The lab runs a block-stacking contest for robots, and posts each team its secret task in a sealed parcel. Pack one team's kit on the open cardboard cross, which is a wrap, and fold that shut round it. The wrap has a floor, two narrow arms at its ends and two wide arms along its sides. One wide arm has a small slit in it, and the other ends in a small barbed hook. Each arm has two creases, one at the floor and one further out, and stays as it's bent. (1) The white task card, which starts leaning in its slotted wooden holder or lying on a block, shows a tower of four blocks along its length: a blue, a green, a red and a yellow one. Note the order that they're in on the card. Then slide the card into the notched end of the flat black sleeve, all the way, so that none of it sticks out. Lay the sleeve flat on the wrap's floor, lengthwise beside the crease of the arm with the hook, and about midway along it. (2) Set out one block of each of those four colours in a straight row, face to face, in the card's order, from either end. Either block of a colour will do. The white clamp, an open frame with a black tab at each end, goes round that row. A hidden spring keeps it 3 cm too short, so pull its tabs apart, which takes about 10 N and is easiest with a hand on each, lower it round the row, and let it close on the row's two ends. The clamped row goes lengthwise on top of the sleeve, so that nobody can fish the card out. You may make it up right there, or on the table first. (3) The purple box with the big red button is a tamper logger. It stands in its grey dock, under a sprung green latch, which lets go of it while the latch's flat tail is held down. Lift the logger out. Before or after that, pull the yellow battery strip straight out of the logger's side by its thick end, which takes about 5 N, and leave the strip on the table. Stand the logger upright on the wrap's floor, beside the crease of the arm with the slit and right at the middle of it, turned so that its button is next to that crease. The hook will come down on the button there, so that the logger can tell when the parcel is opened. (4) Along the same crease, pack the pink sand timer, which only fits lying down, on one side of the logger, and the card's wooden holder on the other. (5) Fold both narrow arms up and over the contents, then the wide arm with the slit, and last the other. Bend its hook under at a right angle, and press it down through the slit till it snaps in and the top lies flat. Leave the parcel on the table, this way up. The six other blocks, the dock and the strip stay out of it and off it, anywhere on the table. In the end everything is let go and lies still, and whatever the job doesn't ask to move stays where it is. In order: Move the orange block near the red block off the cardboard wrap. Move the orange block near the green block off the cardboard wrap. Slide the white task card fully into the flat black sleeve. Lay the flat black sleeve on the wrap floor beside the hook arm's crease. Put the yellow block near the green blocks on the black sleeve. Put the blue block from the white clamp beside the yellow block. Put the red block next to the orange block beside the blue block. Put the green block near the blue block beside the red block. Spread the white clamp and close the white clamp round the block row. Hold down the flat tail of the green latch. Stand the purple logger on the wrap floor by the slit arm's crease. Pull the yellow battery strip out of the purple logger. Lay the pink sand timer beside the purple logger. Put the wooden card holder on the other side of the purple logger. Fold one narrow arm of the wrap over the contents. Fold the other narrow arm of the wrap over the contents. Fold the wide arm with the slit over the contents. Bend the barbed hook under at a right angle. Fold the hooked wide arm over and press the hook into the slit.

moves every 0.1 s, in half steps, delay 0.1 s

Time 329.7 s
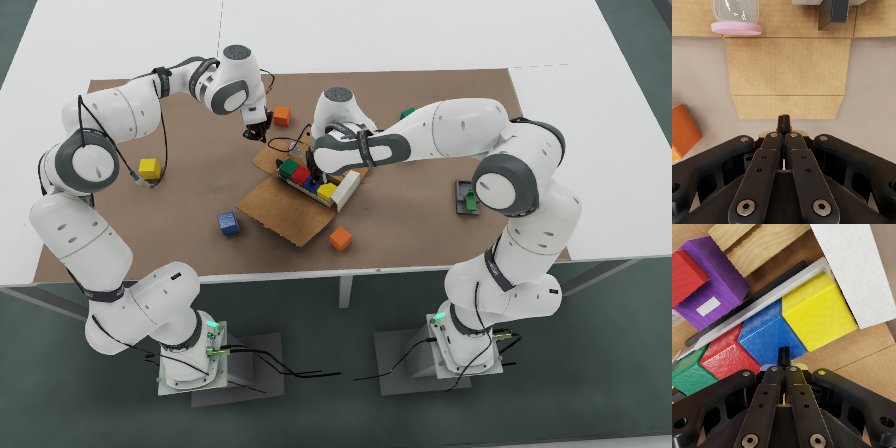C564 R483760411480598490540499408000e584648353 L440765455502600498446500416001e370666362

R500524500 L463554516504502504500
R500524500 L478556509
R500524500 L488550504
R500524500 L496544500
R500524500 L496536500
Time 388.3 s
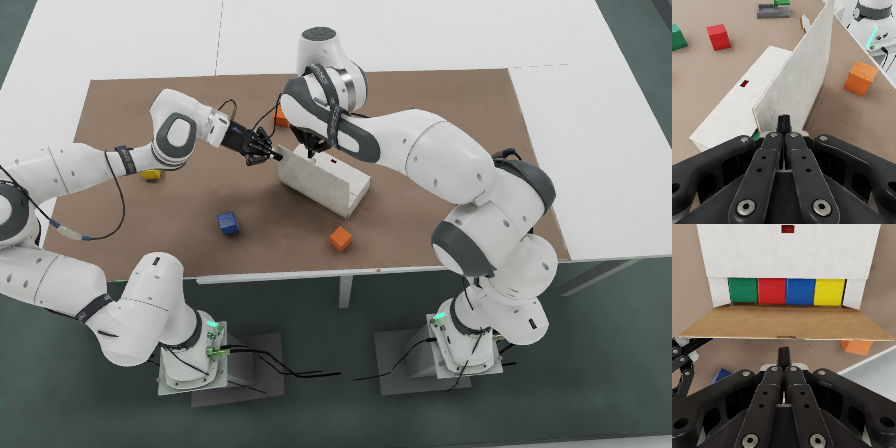C564 R484720409492599489585501447000e565645325 L461738419583554488485500401001e329682339

hold
hold
hold
hold
R499512503
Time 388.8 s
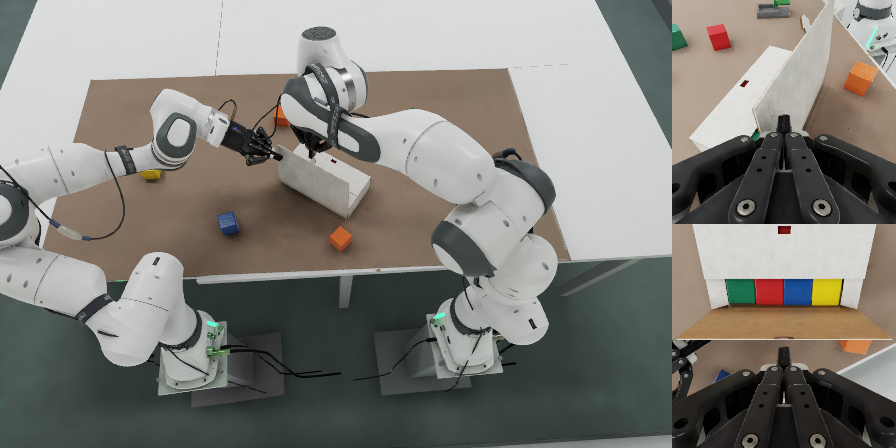C564 R484720409492599489584500446000e565645325 L461738419583554488485500401001e329682339

R502520504
R503528505
R503536505
R502540508
R499542512
R497542513
R495542512
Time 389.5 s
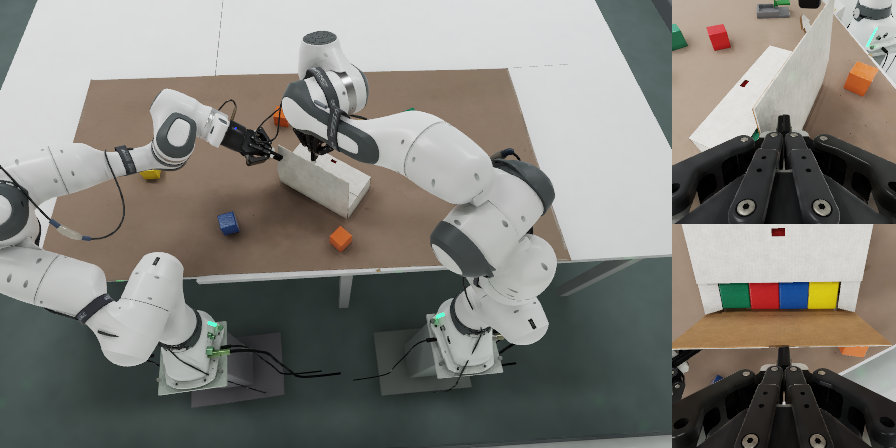C564 R486724409494599488584499445000e564645325 L461738419583554488485500401001e329682339

R492536511
R490528507
R489522505500496504500
R487518504500496504500
R487518504500496504500
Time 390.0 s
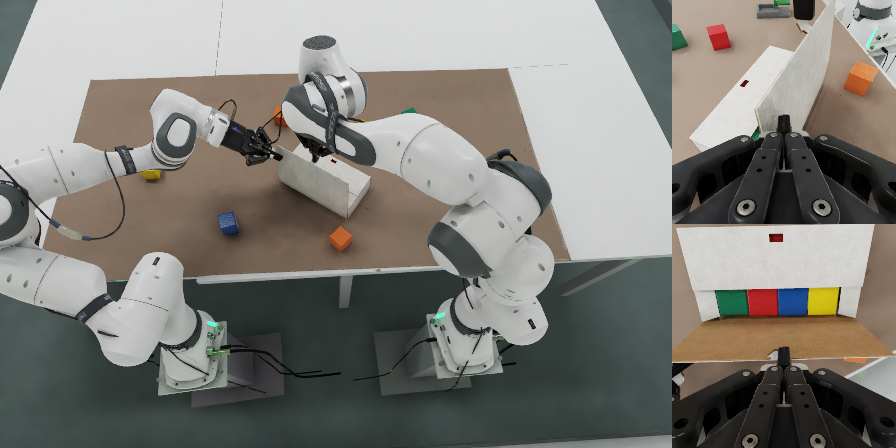C564 R487726410495599489583498445000e563645325 L461738419583554488485500401001e329682339

R487516504500496504500
R488514504500498504500
R491512504
R495508503
hold
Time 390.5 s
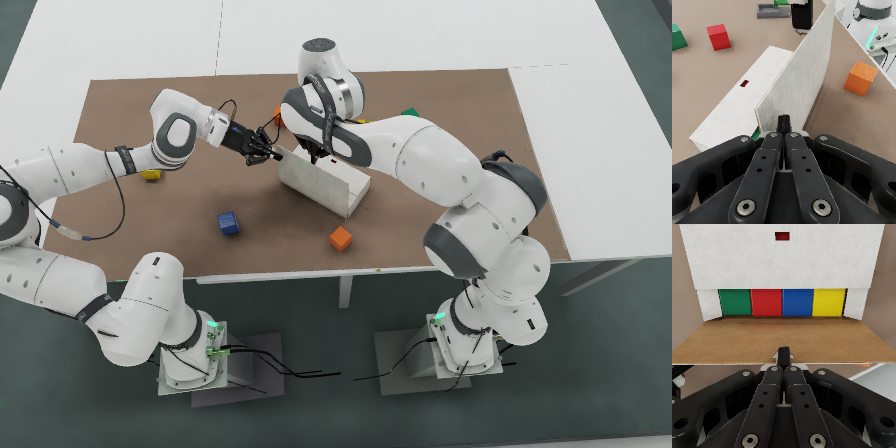C564 R485728411494599489584499446000e562646324 L461738419583554488485500401001e329682339

hold
R498498496
R498496496
R498496496
R498498496
R498498496
R498498496
R498498496
R498498496
R502476499
R503454501
R519430515499500503540
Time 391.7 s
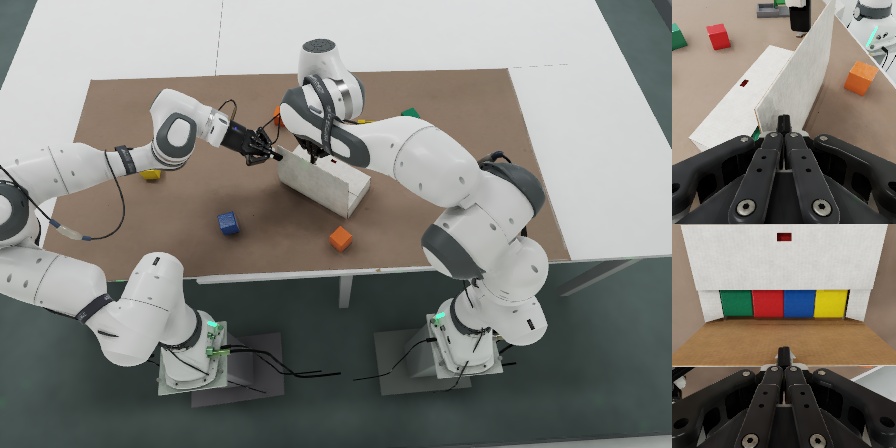C564 R485728411493599489584500446000e561646325 L461738419583555488485500401001e329682339

R536412527498500501540
R576412554497500499540 L515498522
R608418578499500498540 L530498543
R632428595501498497540 L545506563
R644434601500498496540 L557514579
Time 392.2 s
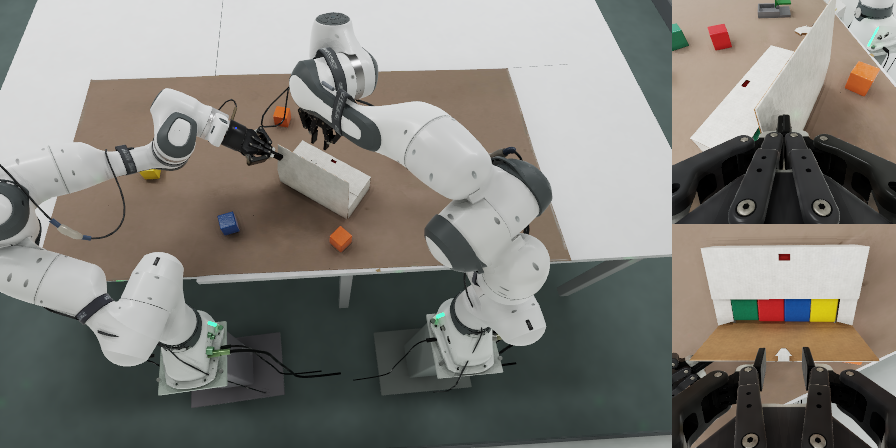C564 R492717419490599489584502445043e564646327 L461738420583555488486500401001e330682341

R645436598501498493540 L562530585
R642436597501498493528 L561542583
R625442585502498490517 L553552574
R606452575502498490505 L541556565
R567470549503498487500 L530554552
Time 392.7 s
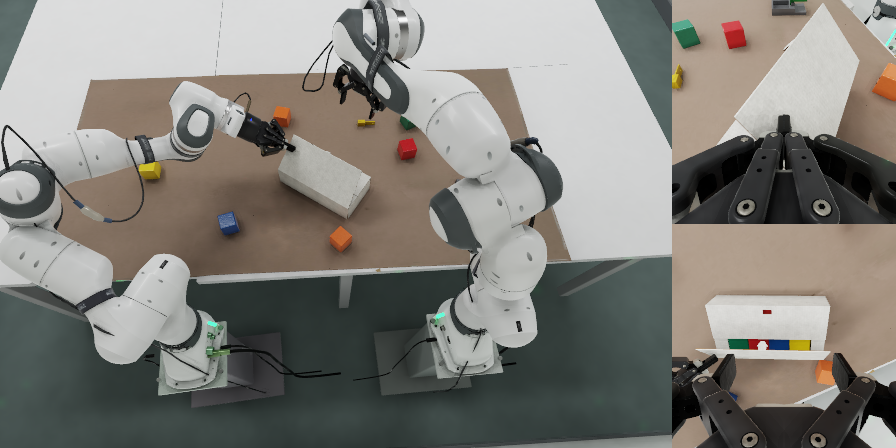C564 R516706437488599488584504446088e567645334 L470744431583555488487499401001e337684352

R537486529503500487500 L523552542
R513496513501500488500 L517538530503504496500
R506498508501500488500 L513526522503504496500
R510496506500500491500 L512518516502506495500
R513494507501500493500 L512516514502506495500
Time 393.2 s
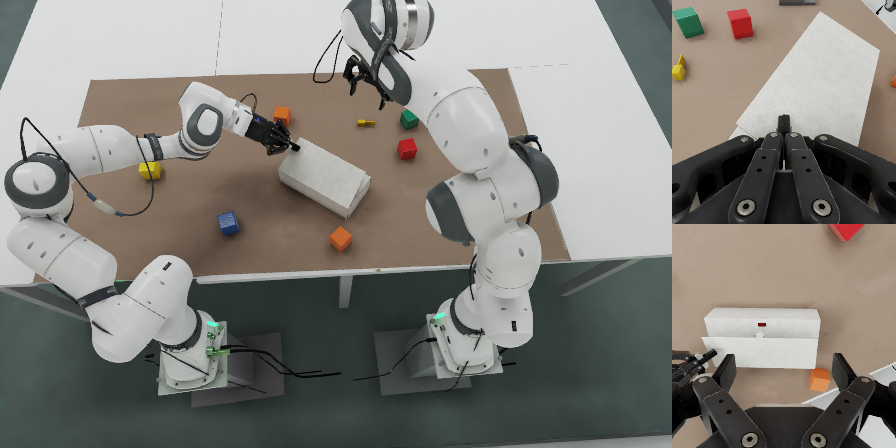C564 R521704441490599489584503447088e566647337 L472749436582556489487499401001e341685358

R513494507 L512516512502506495500
R510494506 L513514509502506495500
R508496503 L515512508502506495500
R504498500 L512508505499504494500
L510502502499502494500
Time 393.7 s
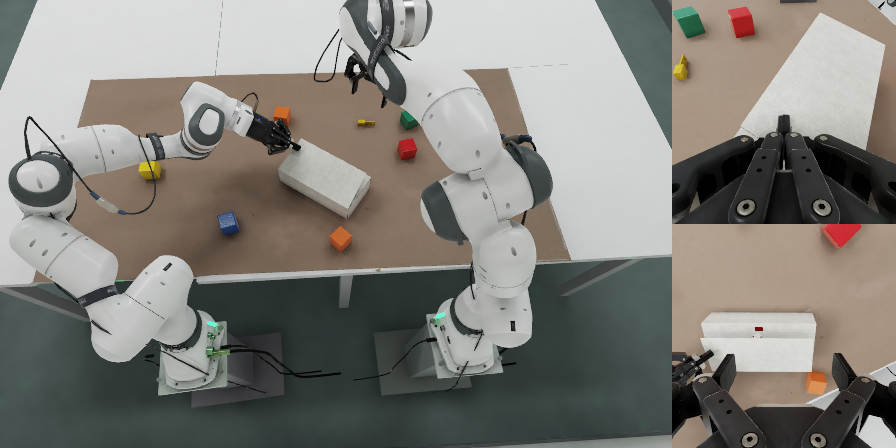C564 R522704442493599489584500446088e565647338 L473751438582556489486501401001e342687359

L504500498
L498496496
L496496496
L493496495
L493496495
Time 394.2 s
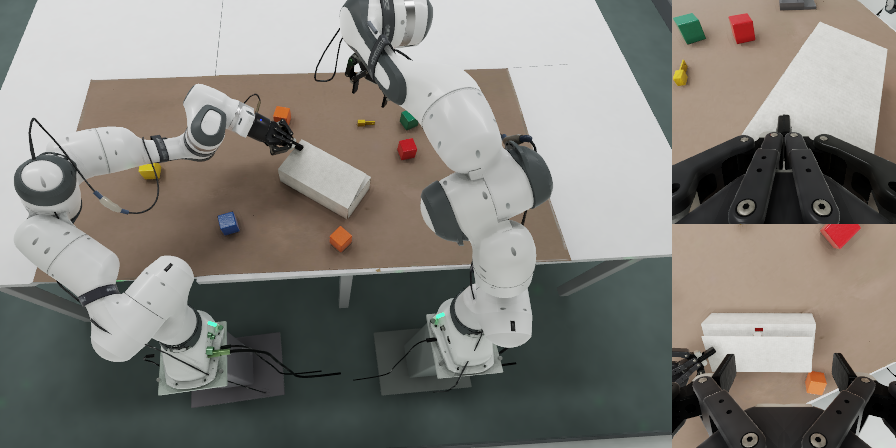C564 R523703442493599489584500446088e565647338 L474752438584553488485500401001e341691361

L493496495
L493496495
L493496495
L494498496
L496500496
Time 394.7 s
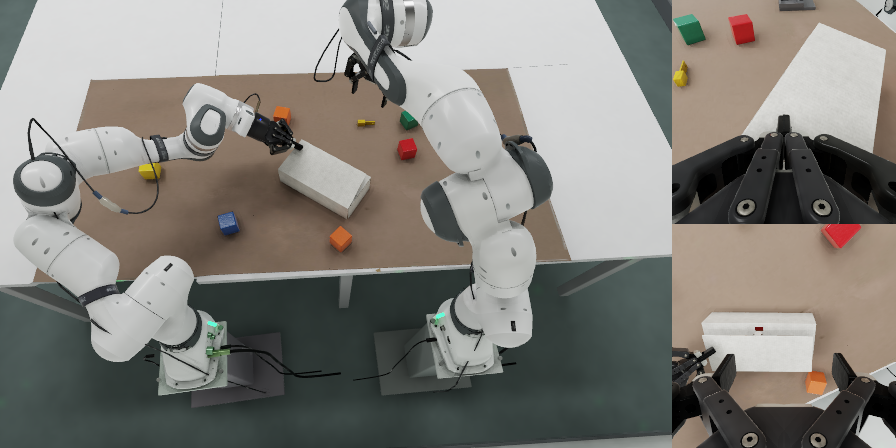C564 R522703442493599489585501447088e565647338 L474751438584553488485500401001e341690361

L496502496
L497504495
L499504494
L500502496
hold
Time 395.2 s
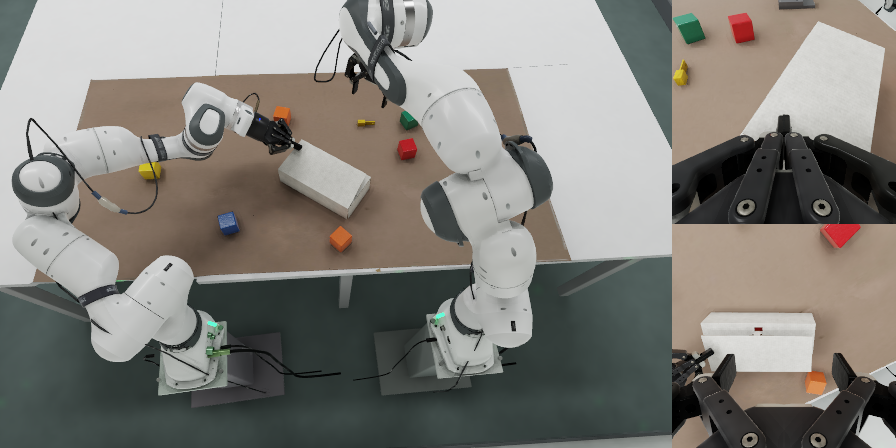C564 R522704441493599489585500447088e565647338 L473751438583554488485501401001e341690360

hold
hold
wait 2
R496524496490508507500 L496476493
R493552490481518512500 L492452484
R485592483468530525500 L481436467
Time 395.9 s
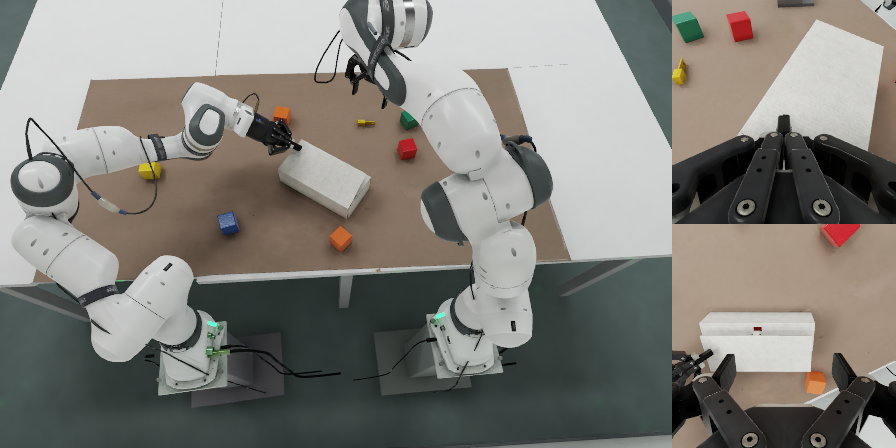C564 R522705441492599488584500446088e565648338 L473750437583554488485501401001e340688359

R480624478457540535500 L470432453
R479644479453546541460 L458444438
R479652481452550544460 L453456432
R475652481456552546460 L463474449
R472650480457550548460 L480486468
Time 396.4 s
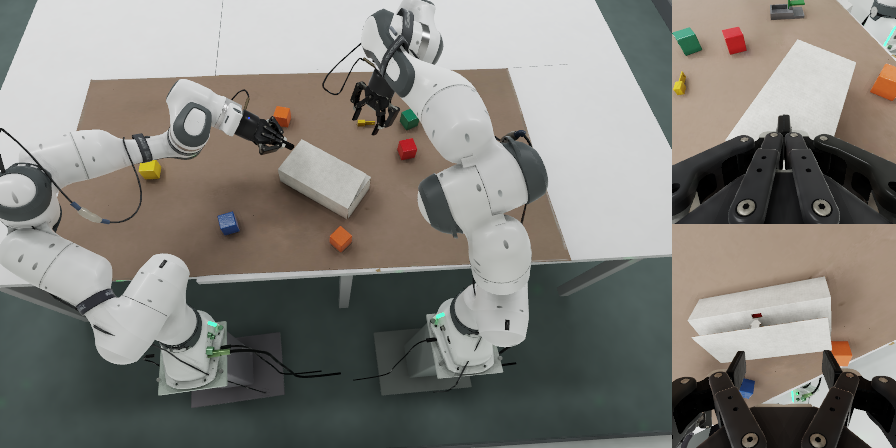C564 R520727436465588468569501428065e564649342 L467740429583555489485502401001e335685350

R471640478463546547460 L495492485
R472634480469540546460 L504492496
R472608480481528534467 L509490500
R471584478490516521482 L508488503
R471546487496508511493 L507490505
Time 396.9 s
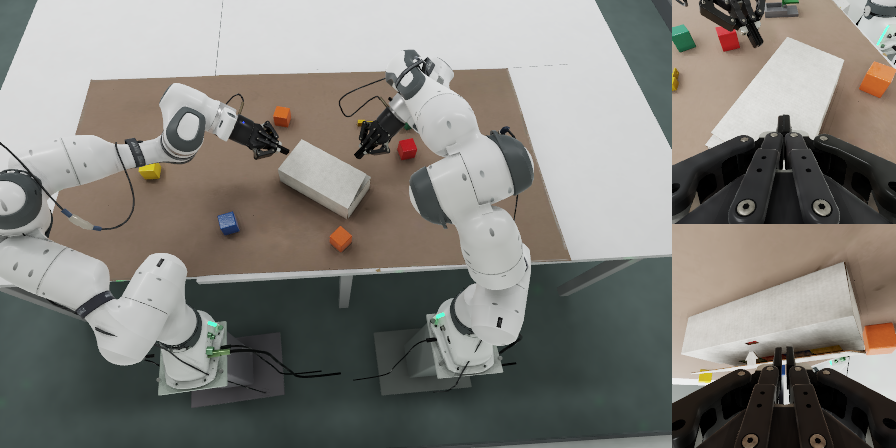C564 R517753430435567464548499412004e561653348 L465739426583555488485501401001e332683346

R474518497501504506500 L505492506
R479502506501502506500 L503496505
R482496509501502506500 L501498506
R484496508501502506500 L501498506
R484496508501502506500 L499500507
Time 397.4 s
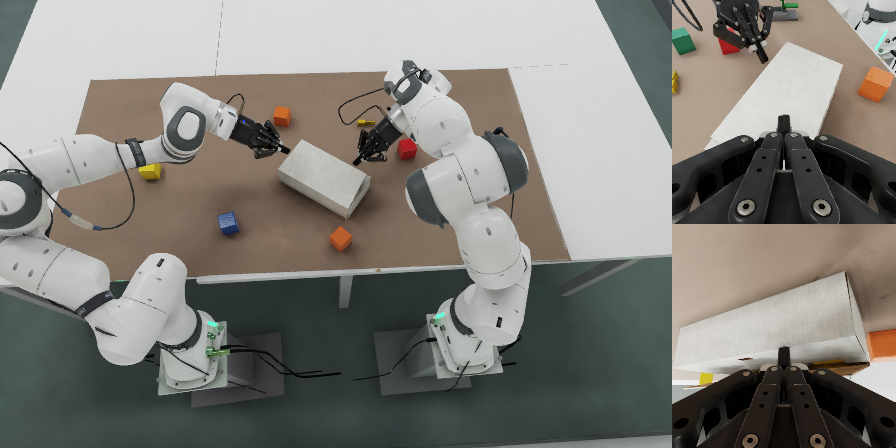C564 R515757428434566464547499412000e560654349 L466738425583554488486500401001e333683346

R487498506 L501500506
R492500506
R498502505
R500502504
R503502505 L497504499
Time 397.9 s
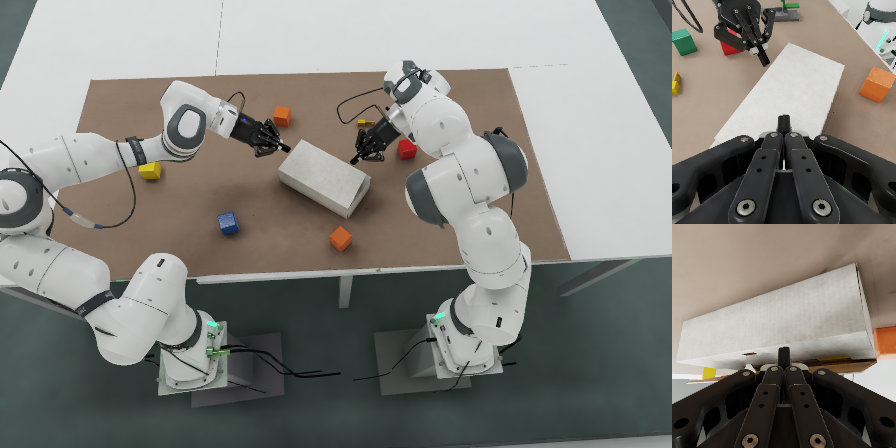C564 R513756428432564465546500411000e560654349 L466738426583554488485501401001e333683347

R502502504 L497504499
L497504499
hold
hold
hold
